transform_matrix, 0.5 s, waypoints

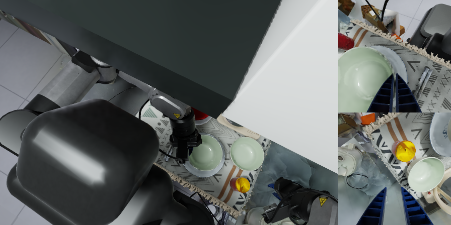R 234 -490 178, 9 13 -99, 49 86 16, 28. L 198 -155 122, -39 -38 -84, -50 85 -16, 4. Camera 89 -132 963, 26 15 -96, 50 -87 0
right matrix: -0.867 0.489 0.093 0.234 0.497 0.858 0.128 -0.490 -0.017 0.157 -0.987 0.178; gripper: 0.028
left matrix: -0.775 -0.501 -0.386 0.198 -0.359 0.851 -0.384 -0.155 0.521 -0.159 -0.839 0.122; gripper: 0.004

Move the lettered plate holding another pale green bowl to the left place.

right matrix: -0.868 0.489 0.093 0.234 0.497 0.858 0.127 -0.490 -0.017 0.156 -0.988 0.178; gripper: 0.029
left matrix: -0.778 -0.497 -0.384 0.177 -0.351 0.851 -0.391 -0.036 0.521 -0.169 -0.836 0.214; gripper: 0.000
